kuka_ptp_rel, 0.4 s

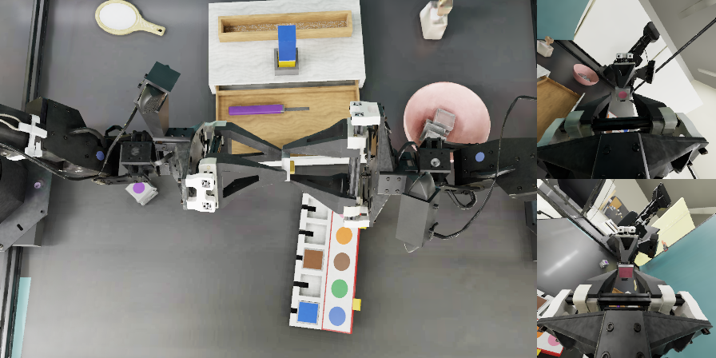R joints 1 1 52 2 -51 -46, -1 -18 209, 2 100 -4, 71 1 70, 31. L joints 0 5 53 -1 -57 -44, 1 6 204, 1 -100 0, -71 -1 71, 45. Camera -164 -9 804, 23 4 -97, 3 -100 -4

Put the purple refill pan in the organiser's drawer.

R: PTP_REL {A1 -0.05, A2 -2.19, A3 0.45, A4 -0.07, A5 3.97, A6 2.10}
R: GRIP(20.7)
L: PTP_REL {A1 0.34, A2 -3.31, A3 1.39, A4 0.71, A5 4.70, A6 0.36}
L: GRIP(46.5)
